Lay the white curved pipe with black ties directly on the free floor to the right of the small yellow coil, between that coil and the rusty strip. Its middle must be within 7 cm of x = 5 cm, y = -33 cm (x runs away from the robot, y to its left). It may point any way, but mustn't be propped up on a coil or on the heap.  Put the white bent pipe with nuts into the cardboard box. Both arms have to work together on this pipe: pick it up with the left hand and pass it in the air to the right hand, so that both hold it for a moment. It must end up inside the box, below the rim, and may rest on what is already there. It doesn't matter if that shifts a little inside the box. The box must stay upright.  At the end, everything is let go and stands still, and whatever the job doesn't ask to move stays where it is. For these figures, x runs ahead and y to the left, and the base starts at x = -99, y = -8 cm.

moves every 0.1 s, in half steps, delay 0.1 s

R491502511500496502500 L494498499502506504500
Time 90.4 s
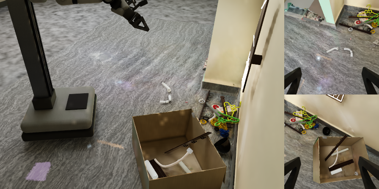C534 R506617568577563495512477403089e386568567 L488625708571568519508518402089e373569687

R484504520499492506500 L486498499503510508500
R463512547497480512500 L472496497506524517495
R445520565494472518500 L458496496510532523495
R434526574494470521492 L452496501513536527494
R432524572494470521492 L452494501513538527500
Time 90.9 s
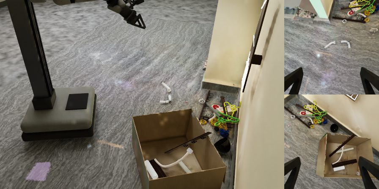C534 R497619582570571506531477408085e382568563 L481624705564577508485522404083e370565697

R435520570494468519492 L452492501513540527494
R434520572494468519500 L457482508514538525495
R435520570494468521494 L455484506514538525493
R438516572494468519500 L455484504513538527500
R445510569492468517494 L455484506515538528494
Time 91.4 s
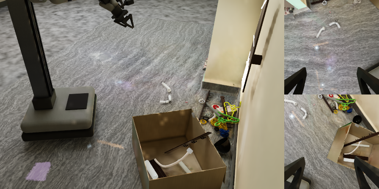C534 R480625601554582520558481420074e381566558 L469624701546589496450522416073e367554712

R447508571492470517500 L459480510515538526500
R445510571494470518493 L459480510514538525494
R446510573494468518495 L459480508514538525500
R447512569492468519494 L463478504514538523494
R449512567492470519500 L466478503512538521500
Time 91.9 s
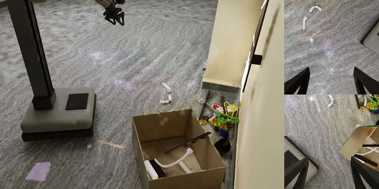C534 R462630621532591527581489442064e386562557 L456622700521598493420513441064e371538722

R459506564497474514495 L469480505510532519495
R464504559497478512500 L473482507510528519500
R471504543495482512500 L479484506509522515500
R478502538497484510500 L485486507507518511500
R494498523500490504500 L489490511505512507500
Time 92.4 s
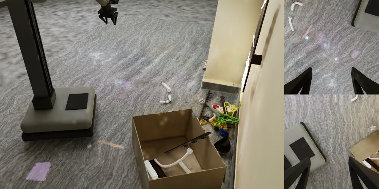C534 R450633635513595528592499461058e394559562 L448619698503600497406502465058e374528725

R497500514498496502500 L493494507503506506500
R499500506 L497494510
R502498504 L501496508
R504498498 L501496506
R504498498 L501498506
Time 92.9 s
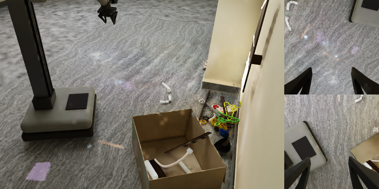C534 R449633638511595528593500464058e396558564 L446619698500600498405499469058e374527725

R504498498 L501498508
R504498498 L499498506
hold
hold
R500514500e500512498 L500514500e500514500
R500528500e500526498 L500528500e500528500
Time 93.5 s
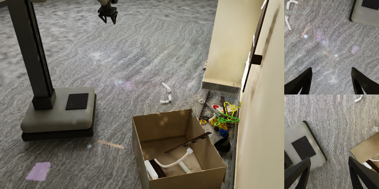C534 R449633638511596527593500464058e396559564 L447618699500600499405500469058e375527725

R498536500e500538496 L498538500e500536502
R498542502e501548494 L498544496e500544502
R498546502e500550496 L498546498e500546502
R500544500e500546496 L500544496e500546500
R500544498e500544498 L500544498e500544500
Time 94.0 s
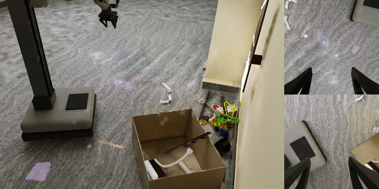C534 R449640638511596527593500464058e396565565 L447626700500600499405500469058e375534725

R498542498e500544496 L498542500e500542502
R498546500e500550496 L500544498e500546502
R500546502e500548498 L500546498e500546502
R498544500e501546494 L500544498e500544502
R498544502e503550494 L500546498e500546502
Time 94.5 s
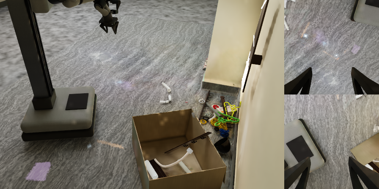C534 R449649637511596526593499464058e396573565 L447634700500600500405500469058e374542725

R500544502e500550496 L500546498e500546502
R502544500e500546496 L500544498e500546502
R498542498e501546494 L498542500e500542502
R498544502e501550494 L500544498e500546502
R500546502e500550496 L502544496e500548502
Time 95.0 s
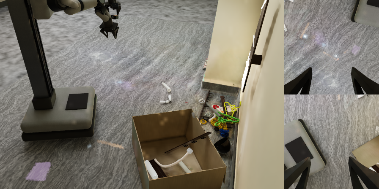C534 R449658638511596527593500464058e396582565 L447643700499600499405499469058e375551725

R500546498e498546496 L500544500e500544502
R500544498e498544496 L500544500e500542502
R496544498e500544496 L500542500e500542502
R496546500e501550494 L502544500e500546502
R500546502e498548496 L500546500e500546502
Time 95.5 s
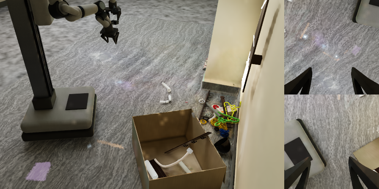C534 R449667638510596527593500464058e396591565 L447652700500600499405499469058e375560725

R500546498e498544496 L498546498e498544500
R498542498e501544494 L498544498e498544502
R498544500e501550494 L500544498e500546502
R500546502e498550496 L500544498e500546502
R500546498e498546496 L500544498e500544500
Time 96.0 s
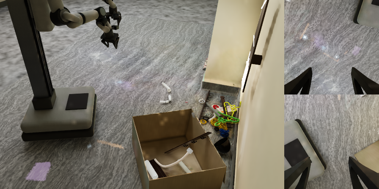C534 R449675638511596528593500464058e396600565 L447661699500600499405499470058e375569725

R496544498e501544494 L498542498e500542502
R496544502e501550494 L500544500e500546502
R500546502e500548496 L500546498e500548502
R502546496e500546496 L500544500e500544500
R500542496e501546494 L500542500e500542502
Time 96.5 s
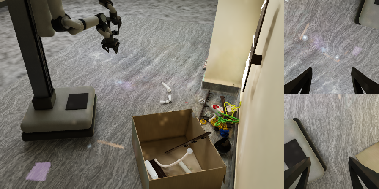C534 R449685637510596526593500464058e396610565 L447670700500600500405500470058e375578725

R498544502e501550494 L500546500e500546502
R500546502e500548496 L500546498e500546502
R500546496e498546496 L498546498e498546500
R498544498e501546494 L498544500e500544502
R498544502e501550494 L500546498e500546502
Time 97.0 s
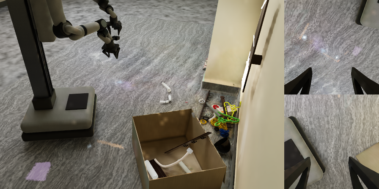C534 R450694638511596527593500464058e396618565 L447679700500600500405499469058e375587725

R500546502e500550496 L500546498e500546502
R500544500e498546496 L500544498e500544502
R498542498e501546494 L498542500e498542502
R498546500e501550494 L500544498e500546502
R500546502e500548496 L500546496e500546502
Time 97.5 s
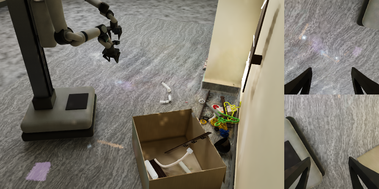C534 R449701638511596527593500464058e396626565 L447687700500600499405499470058e375595725

R500546498e500546496 L500544500e500544502
R498542498e501546494 L498544500e500544502
R498544502e501550494 L500544500e500546502
R498546502e500550496 L502546498e500546502
R500534498e500534496 L500532498e500532502
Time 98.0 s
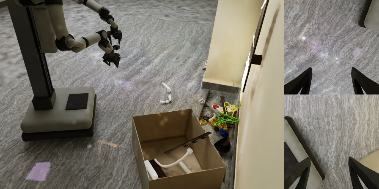C534 R449710638510596528593500464058e396635565 L447696699500600499405499470058e375603725

R500520498e498520496 L500520500e498520500
R502510498e498510496 L500510502e498510502
R500508500e498508496 L500508500e500508502
R498508498e500510496 L500508500e500510502
R500508498e500510496 L502508500e500510502
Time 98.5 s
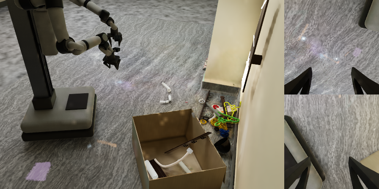C534 R449714638510596527593500464058e396638565 L447699699499600499405499470058e375607725

R498510500e500512496 L502508502e500510502
R496510500e501514494 L502508500e500510502
R498510502e501516494 L500510498e500510502
R500510502e500516496 L500510500e500512502
R502508498e500510496 L498508498e500510502
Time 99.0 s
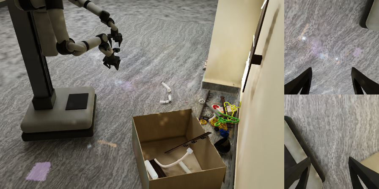C534 R449715638510595528593501464058e396640565 L447701699500600499405499470058e375609725

R500508500e500510496 L500508498e500508502
R498510498e500510496 L500508498e500508502
R500510498e500512496 L500508500e500510502
R500508498e501512494 L500510502e500510502
R498510500e501514494 L500510500e500510502
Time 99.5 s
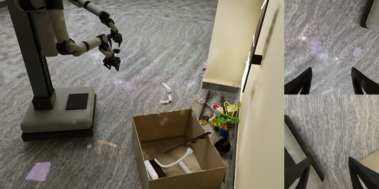C534 R450716637511596526593499464058e396641565 L447702700499600500405499469058e375609725

R496508504e503514494 L500506498e500508502
R498506502e503512494 L502504496e502508504
R502504502e500510496 L504504496e500508502
R502504496e498504496 L500504502e500504500
Re498502496 Le500502500
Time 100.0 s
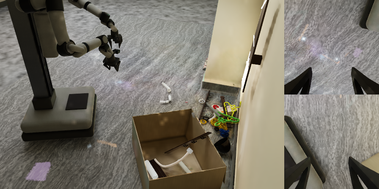C534 R449717639510595528593501464058e396642565 L447703699500600499405499470058e375611725

hold
hold
hold
hold
R500516500e500514498 L502516500e500516500
R500530500e500528498 L502530500e500530500
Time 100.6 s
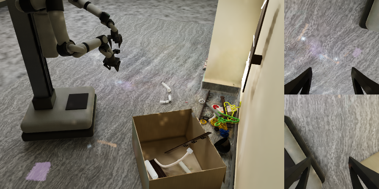C534 R449717638511596527593500464058e396643564 L447703699499600499405499469058e375612725

R498540500e502540496 L500540500e500538502
R498546502e502550496 L500544498e502546502
R498546504e500550498 L502546498e500546500
R500546500e500546498 L502544500e500546500
R498544500e500546496 L502544500e500544502
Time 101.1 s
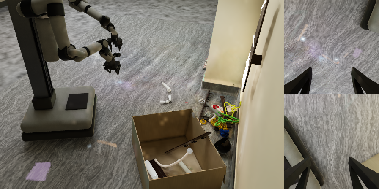C534 R450724638512596527593499464058e396649564 L446710699499600499405499469058e374618725

R496546502e500550496 L502546500e502546502
R498546504e500550498 L502546498e502546500
R496546502e502548496 L502542500e502544502
R496548504e502550496 L504544498e502546502
R496546504e500550498 L504546498e502546500
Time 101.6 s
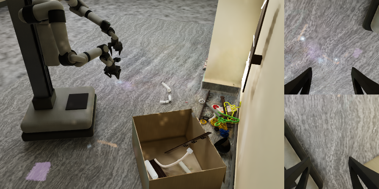C534 R449734637511596527593499464058e396658564 L446719699499600499405499469058e374627725

R500544502e500546498 L502544498e500546500
R498544502e502546496 L502544500e500544502
R498548502e502550496 L502546498e502546502
R498548502e500550498 L502546498e500546502
R500544502e500546498 L502544498e500546500
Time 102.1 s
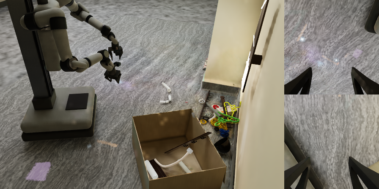C534 R450743638511596527593499464058e396668564 L446729699499600499405499469058e375637725

R498542502e502546498 L502542500e500544502
R498546502e502550496 L502544500e502546502
R498548504e500550498 L504544496e502546500
R498546500e500546498 L502544498e500544500
R496544500e500546496 L500544500e500544502
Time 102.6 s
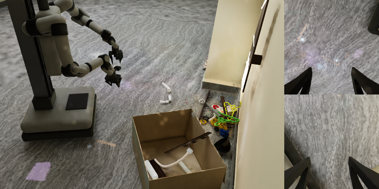C534 R450752637512596526593499464058e396676564 L446737700499600499405499469058e374645725

R498546502e500550496 L502546498e500546502
R498548502e500550498 L502546498e502548500
R494546501e502548496 L500544498e502544502
R496548504e502552496 L502546498e502546502
R500546504e500552498 L502546498e502548502
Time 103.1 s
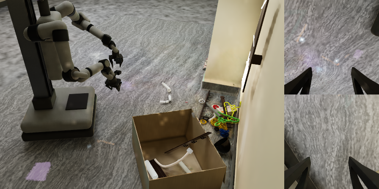C534 R449761638511595528593500464058e396685564 L446746699499600499405499469058e374654725

R500546500e500548498 L504544500e500546500
R496544502e502546496 L502542500e500544502
R496548504e502550496 L502544500e502546502
R500546504e500550498 L502544496e502546500
R500546500e500546498 L500544498e500544500
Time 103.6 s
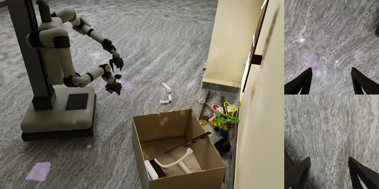C534 R449768638511596527593499464058e396693564 L447754699500600499405499469058e375662725

R498544500e500546496 L500544498e500542502
R496546502e500550496 L500546500e500546502
R496546504e500550498 L502546500e500546500
R494544501e502548496 L500544500e502544502
R496546504e502550496 L502546498e502546502
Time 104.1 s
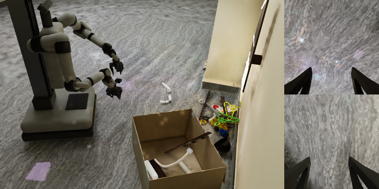C534 R450777637512596527593499464058e396701564 L446763700499600499405499469058e374670725

R498548504e502550498 L502546498e502548500
R500548500e500546498 L502544498e500546500
R498544500e502546496 L502542498e500544502
R498546502e502552496 L502546498e502546502
R498546504e500550498 L502546498e502546500
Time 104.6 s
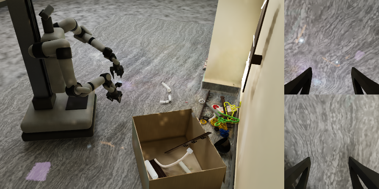C534 R449786638511596527593499464058e396710564 L447772700500600499405499469058e374679725

R498548500e500546498 L500544498e500546500
R498544502e500546498 L500544500e500544502
R498546502e500550498 L502546500e502546502
R498546504e500550498 L502546498e502546500
R494534501e500536496 L502530500e500532502
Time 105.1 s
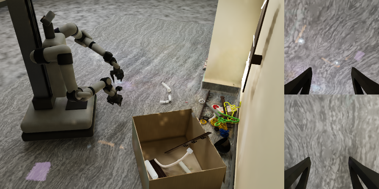C534 R450794637512596526593499464058e396719564 L446780700499600499405499469058e374688725

R496524504e502526496 L502522498e502524502
R496514504e502518496 L502512498e502514502
R496510504e502516496 L504508498e502510502
R495510506e502516496 L504508498e502512502
R497512506e500516498 L504510498e502512500
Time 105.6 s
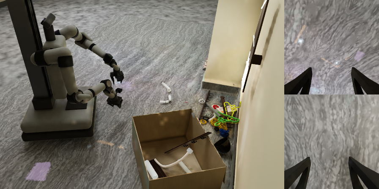C534 R449798638511596527593499464058e396722564 L446784699499600499405499469058e374691725

R500510500e500510498 L502508502e500510500
R500510500e500510498 L502508502e500508500
R498510500e500510498 L502508500e502508500
R498510502e500512498 L502508500e500510500
R496510502e502514496 L502510502e500510502
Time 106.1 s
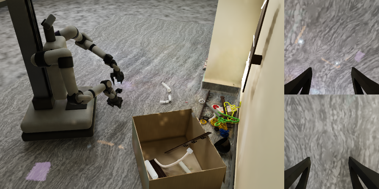C534 R450799637512596526593498464058e396724564 L446785699499600499405499469058e375693725

R494512501e502514496 L502510502e502510502
R498512504e500514498 L502512500e502512500
R502512498e500510500 L502508502e500508500
R500510500e500508500 L502508502e500508500
R498510500e500510498 L502508500e500508500
